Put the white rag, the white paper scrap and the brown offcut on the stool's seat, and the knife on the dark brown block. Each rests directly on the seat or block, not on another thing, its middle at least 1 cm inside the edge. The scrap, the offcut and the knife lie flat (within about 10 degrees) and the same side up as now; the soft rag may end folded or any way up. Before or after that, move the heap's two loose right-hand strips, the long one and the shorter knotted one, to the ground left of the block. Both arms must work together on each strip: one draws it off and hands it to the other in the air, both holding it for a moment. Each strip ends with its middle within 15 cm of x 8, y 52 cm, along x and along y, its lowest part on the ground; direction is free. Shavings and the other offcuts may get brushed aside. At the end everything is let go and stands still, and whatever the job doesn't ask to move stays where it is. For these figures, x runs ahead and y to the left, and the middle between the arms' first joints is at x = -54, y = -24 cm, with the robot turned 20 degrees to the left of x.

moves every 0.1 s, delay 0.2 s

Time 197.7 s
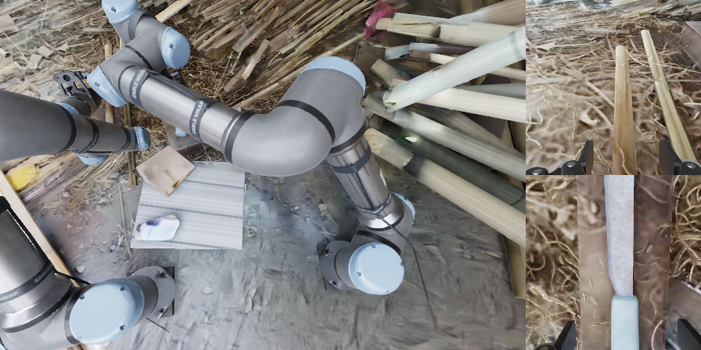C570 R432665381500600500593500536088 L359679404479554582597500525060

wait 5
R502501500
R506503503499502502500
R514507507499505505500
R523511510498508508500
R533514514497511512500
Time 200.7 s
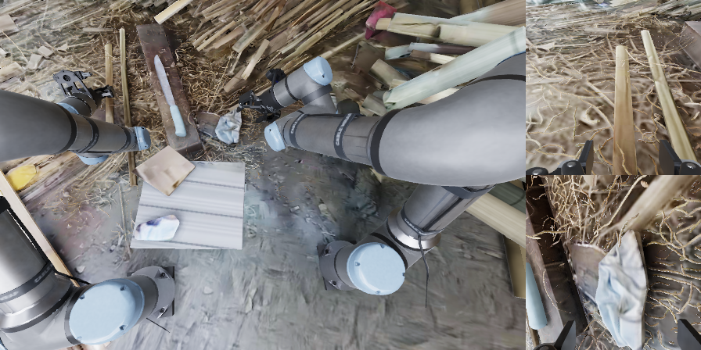C570 R499670371436577506576564493088 L359679404479554582597500525060

hold
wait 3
R485516503
R459546505
R445563504500501500500
R451556503
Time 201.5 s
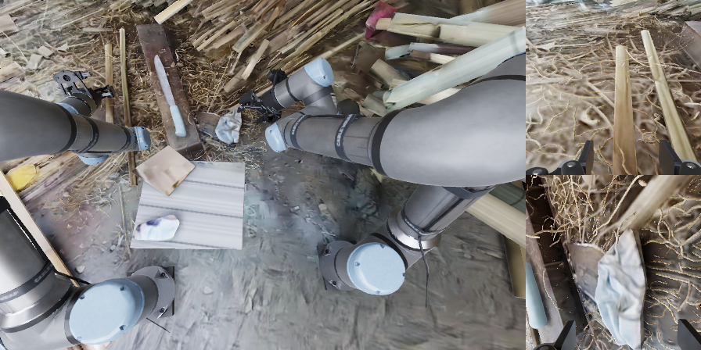C570 R498672371436576506576564493088 L359679404479554582597500525060

R465541501
R480524500
R490513500
R495505501
hold
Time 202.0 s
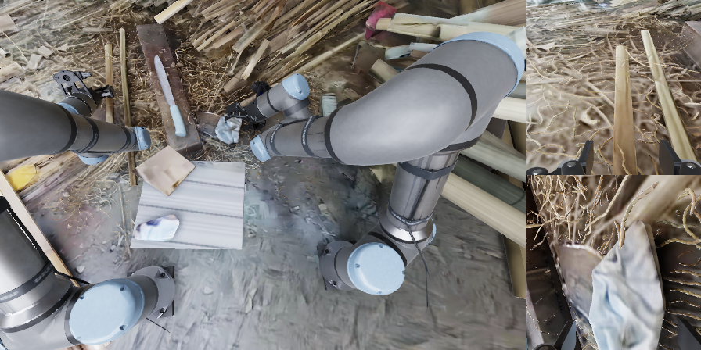C570 R486686372436576507576565492087 L359679404479554582597500525060

R502497501
R504495501
R504496500
R504495500
R503496500
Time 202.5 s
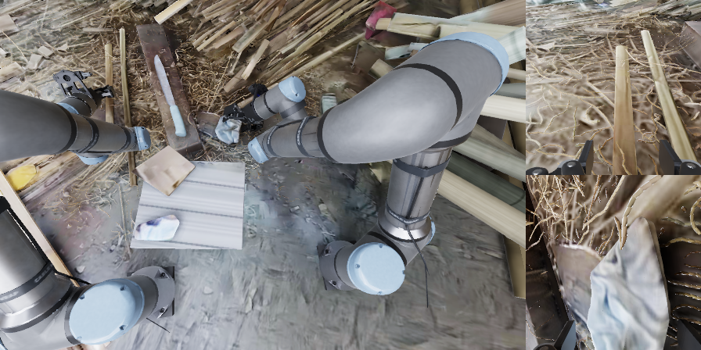C570 R485687372436577507576564492087 L359679404479554582597500525060

R502498499
hold
hold
hold
R499502500
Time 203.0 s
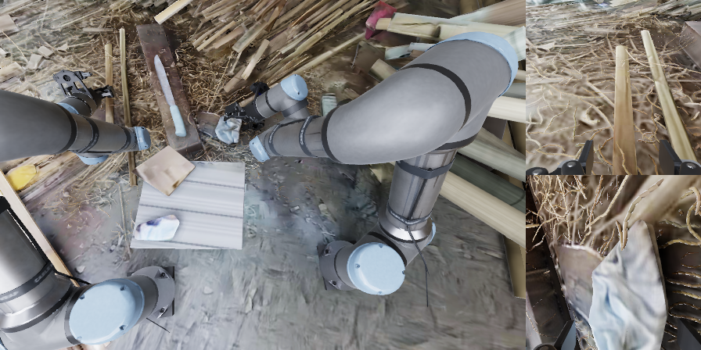C570 R486685372436576507576564492087 L359679404479554582597500525060

R499501500
R499501500500500500460
R499501500500500500460
R499500500500500500460
hold
R499498501500500500460
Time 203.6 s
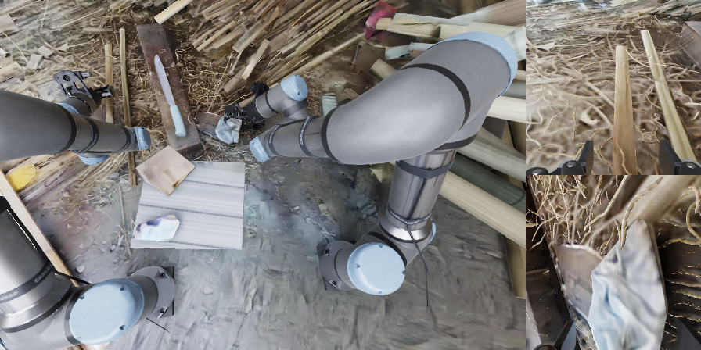C570 R486686372436576507576565492075 L359679404479554582597500525060

R500497501500500500460
R500496501500500500460
R500495500500500500460
R500495500500500500461
R500495500500500500476
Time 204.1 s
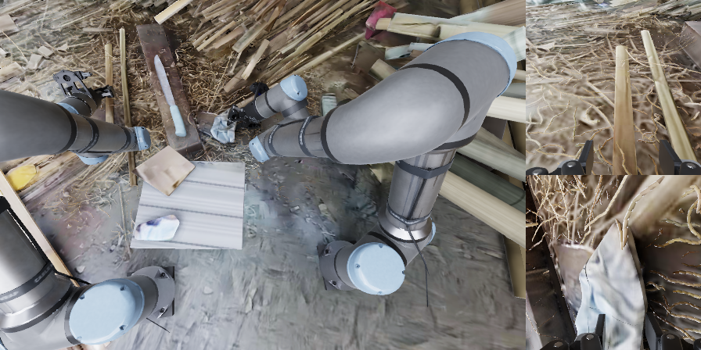C570 R486685372436577507576564492024 L359679404479554582597500525060

R500497500500500500481
R500497500500500500483
R500498500500500500483
R500498500500500500483
hold
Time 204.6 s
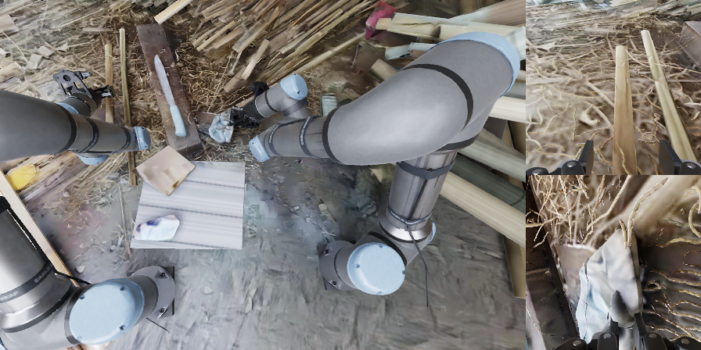C570 R486685372436577507576564492017 L359679404479554582597500525060

hold
hold
hold
hold
hold
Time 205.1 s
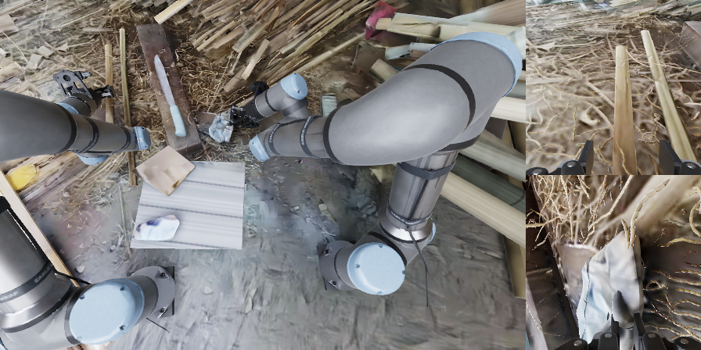C570 R486684372436577507576564492015 L359679404479554582597500525060

hold
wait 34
R501494500
R501488500
R501485500
R501480501
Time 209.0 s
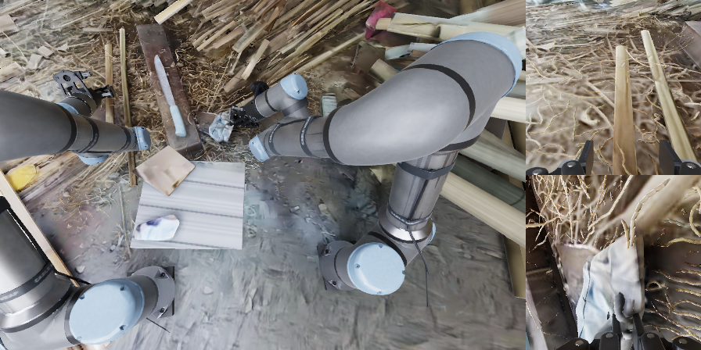C570 R486684371436577506576564492014 L359679404479554582597500525060

R501477501
R501475501
R501474500501499501490
R501473500
R501477500
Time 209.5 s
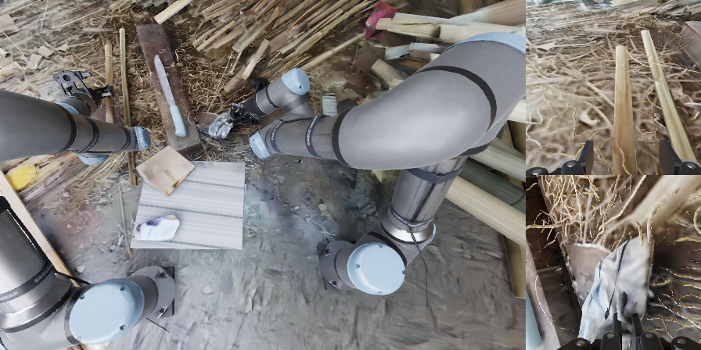C570 R486678371436577506576564492012 L359679404479554582597500525060

R501477500
R501477500
R501475500
R501474499500500501490
R501473499
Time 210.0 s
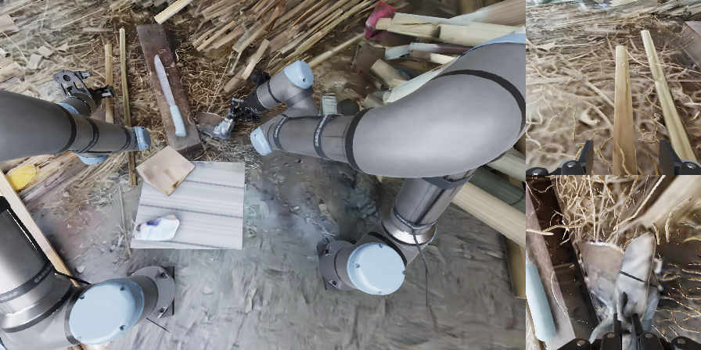C570 R487672371436576506576565493012 L359679404479554582597500525060

R501473499
R501473499500499502490
R501474500
R501474499
R501474499
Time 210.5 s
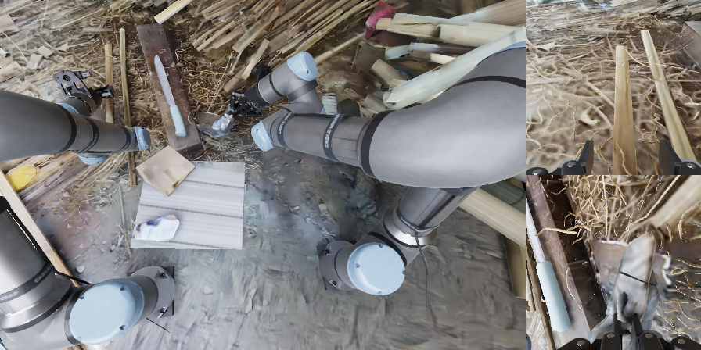C570 R487664371435576506575565492012 L359679404479554582597500525060

R502473498
R502473498
R502473498
R502473498
R501473498
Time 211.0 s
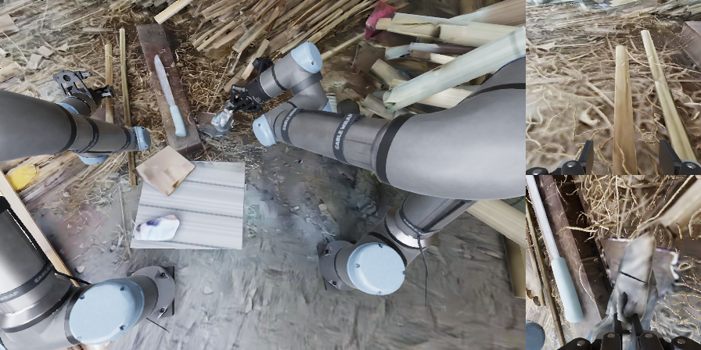C570 R488656370434575505575566493012 L359679404479554582597500525060

R501474498501499501490
R501474498
R501474497
R502474497
R502473497
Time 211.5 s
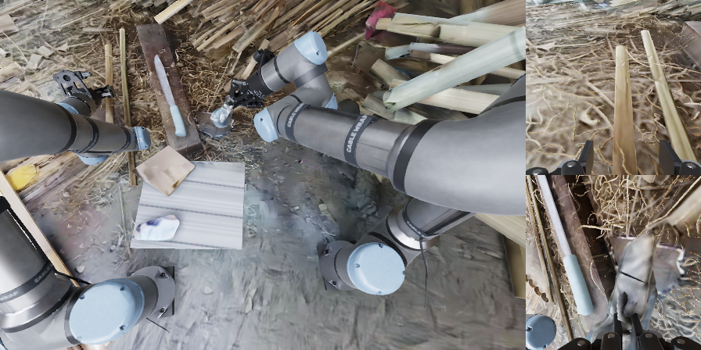C570 R488650369434575505575566493012 L359679404479554582597500525060

R502473496500500501490
R502473496
R501473496500500502490
R501474496
R501474496
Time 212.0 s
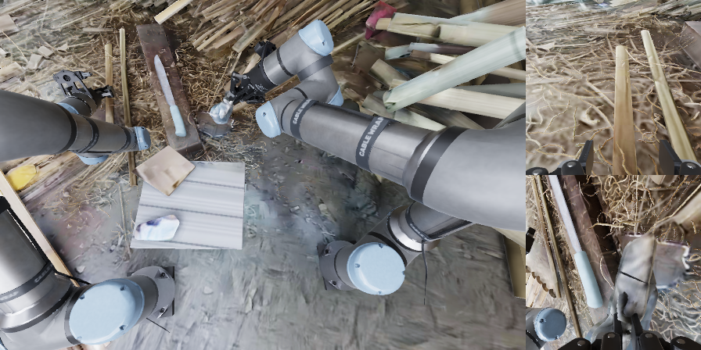C570 R489643368434575505574566494012 L359679404479554582597500525060

R502474495
R502474495
R502474494501499501490
R502474494
R501474494
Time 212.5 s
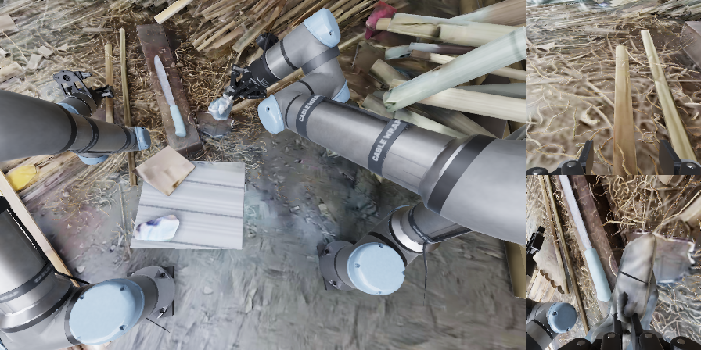C570 R489636366433574505574567494012 L359679404479554582597500525060

R501474493
R501475493
R501475492
R501475492500499501490
R501475491
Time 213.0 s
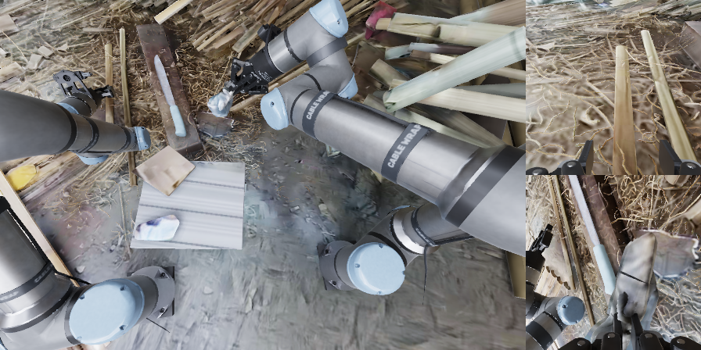C570 R490629364433574504573568495012 L359679404479554582597500525060

R501475491
R501475490
R502475490
R502475490500500502490
R502476490
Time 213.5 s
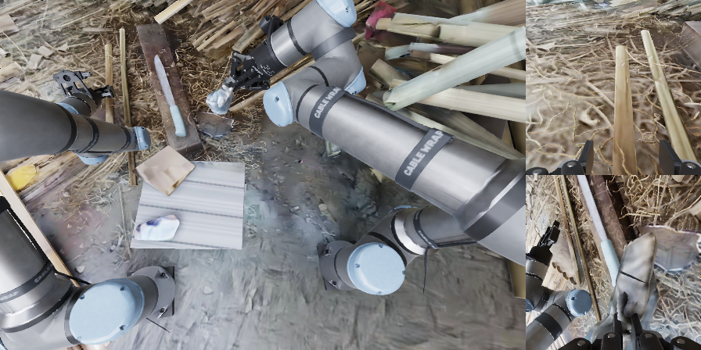C570 R490622362432573504573568495012 L359679404479554582597500525060

R501477489
R501478488
R501478487
R501478486501499501490
R501478486
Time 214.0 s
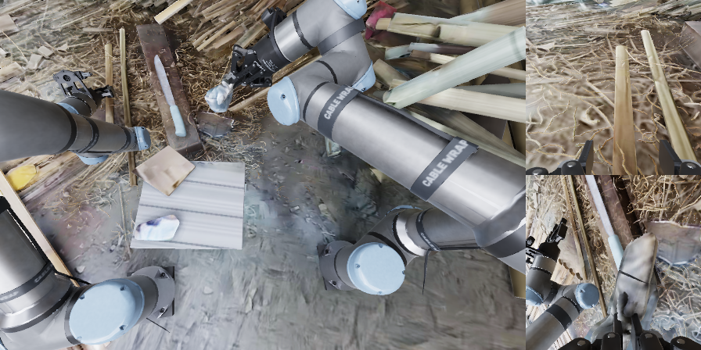C570 R491616359431572504572569495012 L359679404479554582597500525060

R502477485
R502477485
R502479486
R502480485
R501481484500499501490
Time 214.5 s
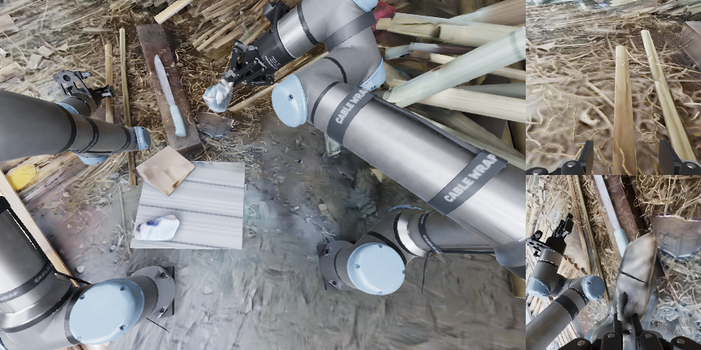C570 R491609354431572504572569496011 L359679404479554582597500525060

R501481483
R501482482
R501482481
R502483480
R502484480
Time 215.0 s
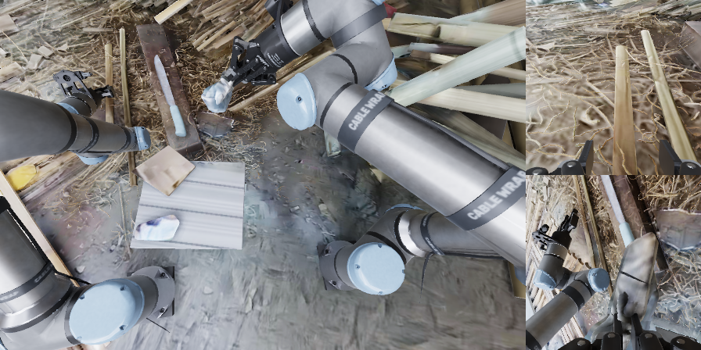C570 R492604349430572503572570496011 L359679404479554582597500525060

R502485481500500501490
R502486481
R502487480
R502487479
R502488478500499501490
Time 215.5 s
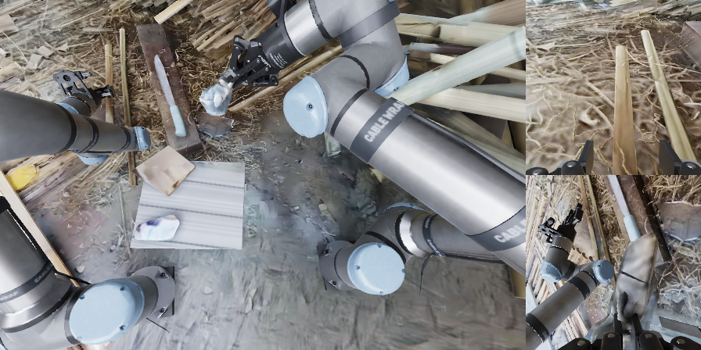C570 R492599344430571503571570496011 L359679404479554582597500525060

R501488477
R501489477
R501489477
R502489478
R502490478
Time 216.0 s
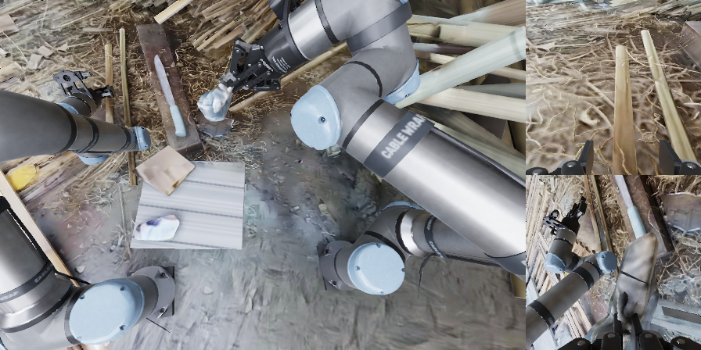C570 R492596337429571502571571497011 L359679404479554582597500525060

R502491478501500501490
R501492477
R501493476
R501493476
R501493476500499501490
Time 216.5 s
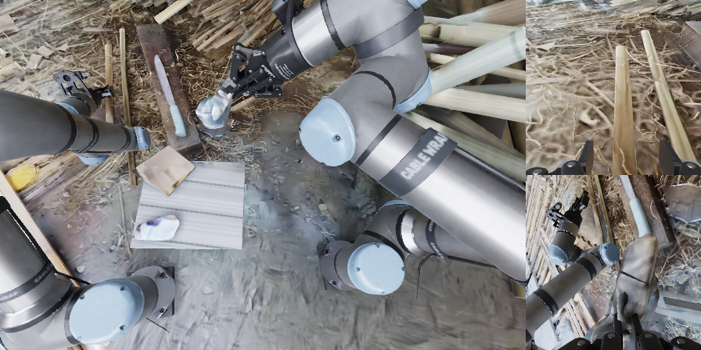C570 R493593330429570503570571497011 L359679404479554582597500525060

R501493476
R501493477
R501494477
R501495476
R501495476500500501490
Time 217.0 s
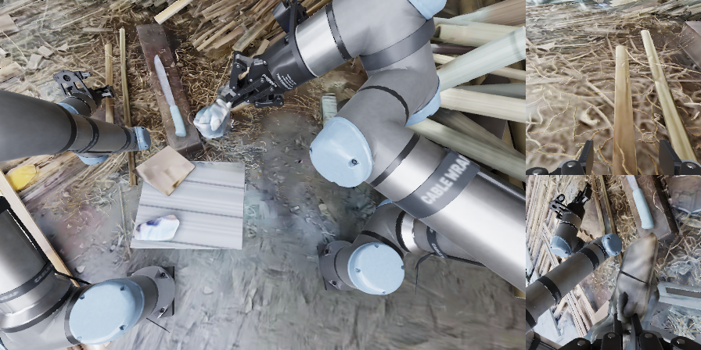C570 R493591323428570502570572498011 L359679404479554582597500525060

R501496475
R501496475
R501496475
R501496475500499501490
R501496477
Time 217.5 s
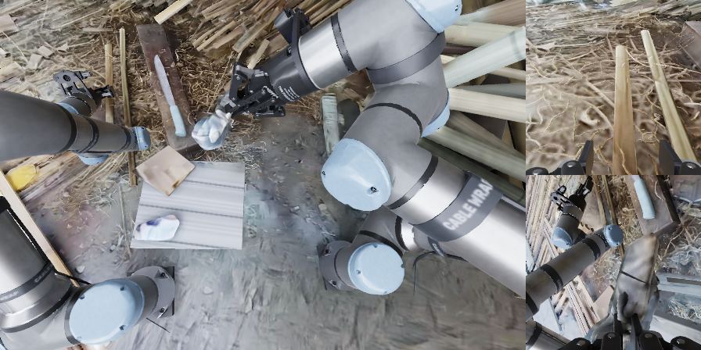C570 R493590316428570502569572498011 L359679404479554582597500525060

R501496477
R501497476
R501497476500500501490
R500498475
R500498475
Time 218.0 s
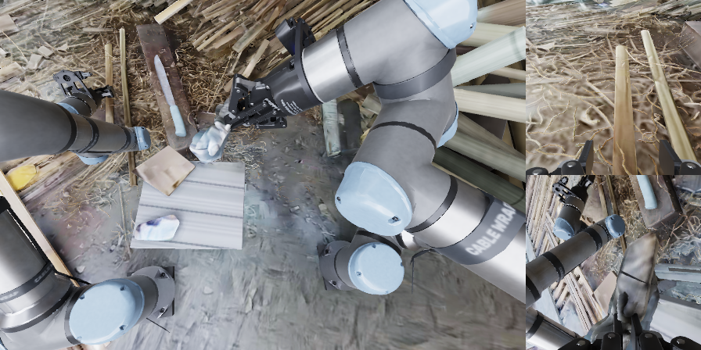C570 R493589309428569501569572498011 L359679404479554582597500525060

R500498475501499501490
R500498475
R501498477
R501498477
R501499478500500501490
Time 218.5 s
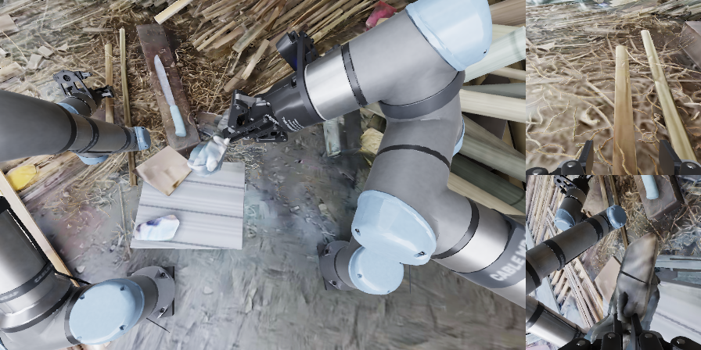C570 R493588302427568501568573499011 L359679404479554582597500525060

R501499480
R500499481
R500499483
R500499484
R500499486
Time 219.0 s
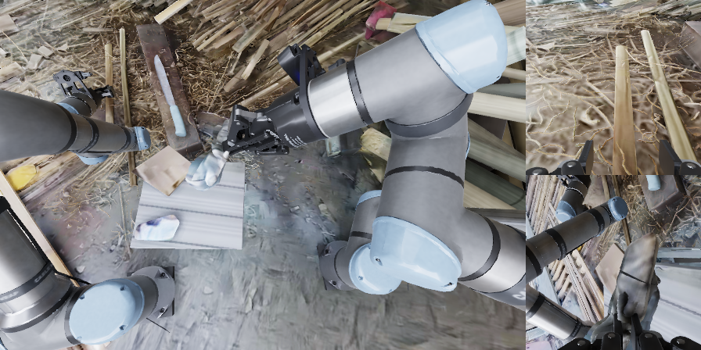C570 R493588295427568501568573499011 L359679404479554582597500525060

R500500487
R500500488500499501490
R501500489
R501500492
R500499493
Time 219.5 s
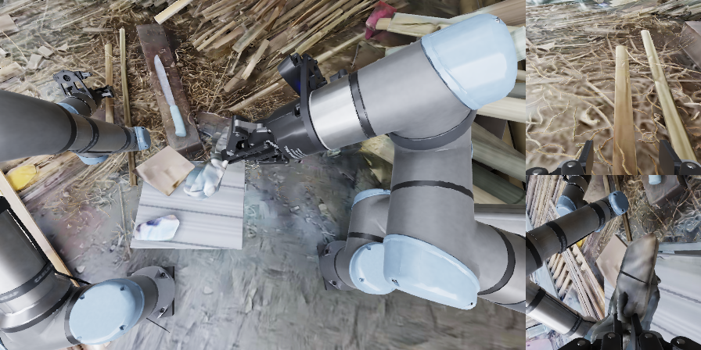C570 R493588291427568501568573499011 L359679404479554582597500525060

R500499494
R500499494
R500499494
R500500494
R500500495
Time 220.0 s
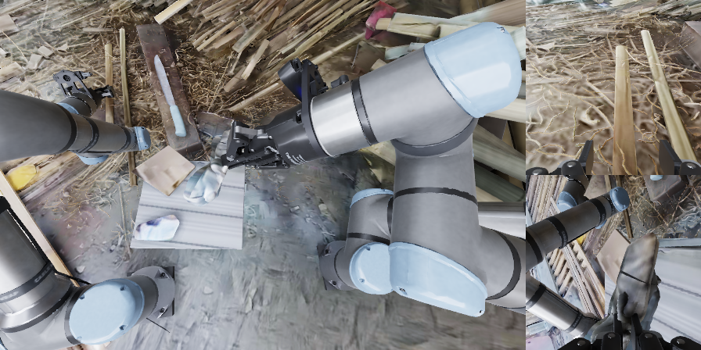C570 R493588289426567500567574499011 L359679404479554582597500525060

R500500495
R500500495
R501500495
R501500495
R501500496
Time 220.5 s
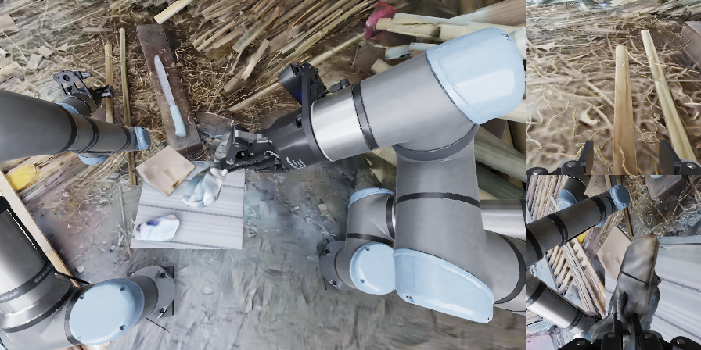C570 R493588288426567500567574499011 L359679404479554582597500525060

R500500496
R500500496
R500500496
R500500496
R500500496
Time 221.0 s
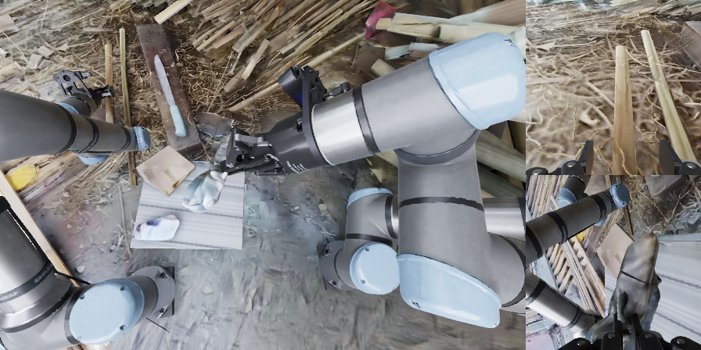C570 R493588287426567500567574499011 L359679404479554582597500525060

R500500497
R500500498
hold
hold
hold
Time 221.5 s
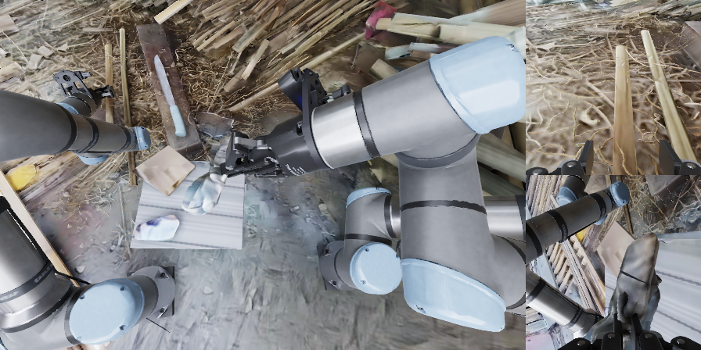C570 R493588286426567500567574499011 L359679404479554582597500525060

hold
R498503498500497500490
R490512493501489499490
R482522487501480498490
R475530484500472499490
R473532484500469501490
R477527487499472502490
R484519492499480502490
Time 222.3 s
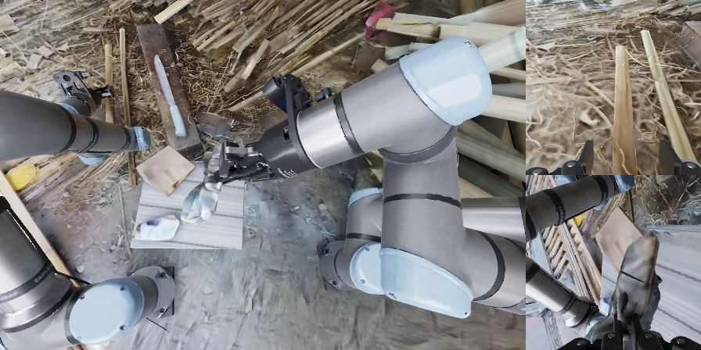C570 R489593282428569488568573512011 L359679404479554582597500525060

R491511496499487502490
R495506498499493501490
R498502499500497501490
hold
hold
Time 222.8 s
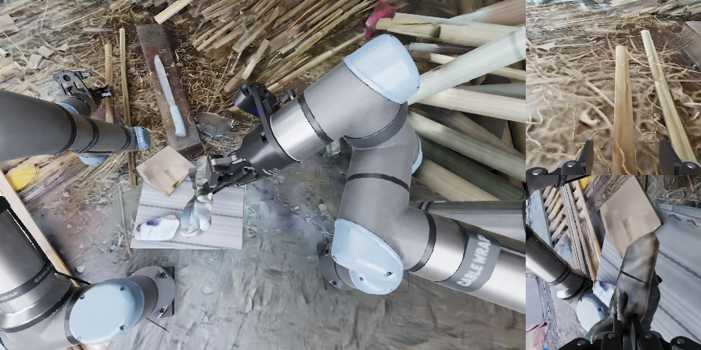C570 R485598280430567475564574522011 L359679404479554582597500525060

hold
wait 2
R501506500
R502512500
R503518500
R504521500
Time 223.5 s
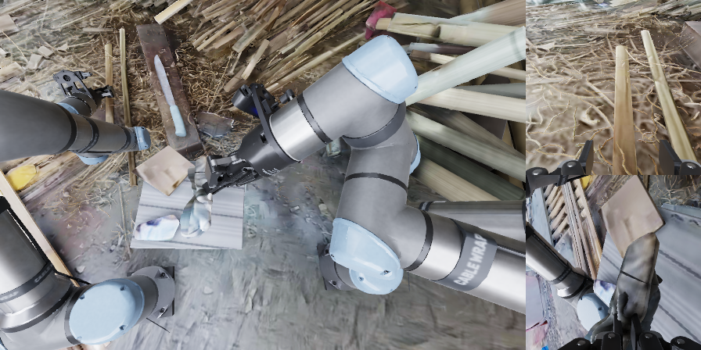C570 R485599280430567475563574522011 L359679404479554582597500525060

R504522500
R503517500
R505515499
R507513499
R509513499
